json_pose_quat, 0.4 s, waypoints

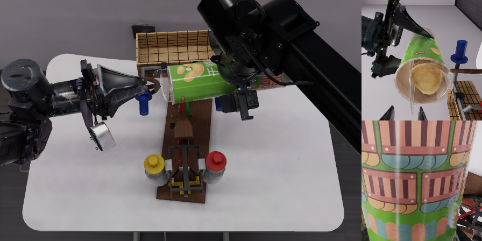R 365 -82 272, 33 6 -94, -93 -17 -34, 68. L 340 71 281, 18 -98 0, 0 0 -100, 22. Camera 2 0 866, 42 0 -91, 0 -100 0
{"right": {"position": [0.365, -0.082, 0.272], "rotation": [0.131, -0.756, 0.632, -0.112], "gripper": 0.068}, "left": {"position": [0.340, 0.071, 0.281], "rotation": [0.065, -0.064, 0.704, -0.704], "gripper": 0.022}}

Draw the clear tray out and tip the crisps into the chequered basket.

{"right": {"gripper": 0.027}, "left": {"position": [0.339, 0.066, 0.281], "rotation": [0.062, -0.060, 0.705, -0.704]}}
